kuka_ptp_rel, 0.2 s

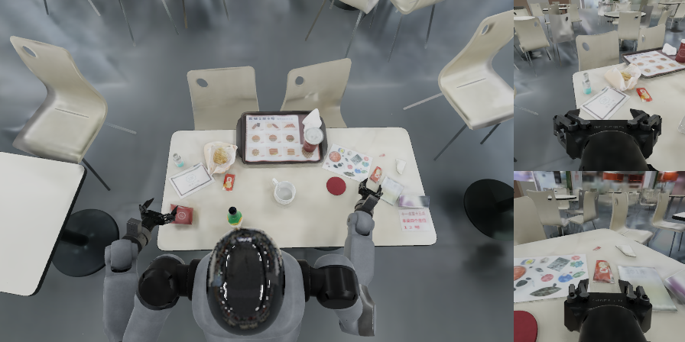R joints -87 67 44 94 35 -16 19, 451 -561 16, 75 -46 -47, -52 -85 0, 61. L joints 129 -70 -75 -135 -28 31 32, 300 347 174, 78 -22 -59, -28 -96 -1, 102. Camera -18 -14 1363, 36 0 -93, 1 -100 1

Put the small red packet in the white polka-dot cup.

R: PTP_REL {A1 1.24, A2 -0.30, A3 -0.33, A4 -1.49, A5 -0.05, A6 0.16, A7 -0.32}
R: GRIP(60.5)
